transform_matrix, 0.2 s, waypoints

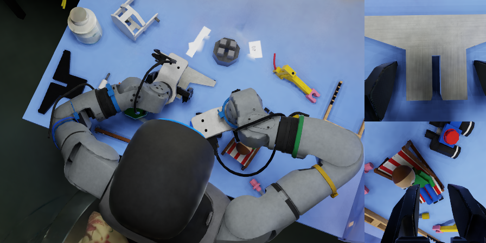R 200 -68 137, 1 0 -100, 78 63 1, 29. L 281 100 13, 56 -9 -83, -15 -99 0, 79. Camera -14 -32 1008, 20 8 -98, 36 -93 0
right matrix: -0.630 0.776 0.012 0.200 0.776 0.630 -0.001 -0.068 -0.008 0.008 -1.000 0.137; gripper: 0.029
left matrix: 0.816 -0.154 0.557 0.281 -0.127 -0.988 -0.088 0.100 0.564 0.001 -0.826 0.013; gripper: 0.079

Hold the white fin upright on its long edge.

right matrix: -0.635 0.772 0.011 0.200 0.772 0.636 -0.003 -0.068 -0.009 0.007 -1.000 0.136; gripper: 0.030
left matrix: 0.815 -0.155 0.558 0.281 -0.125 -0.988 -0.091 0.100 0.566 0.004 -0.825 0.013; gripper: 0.040
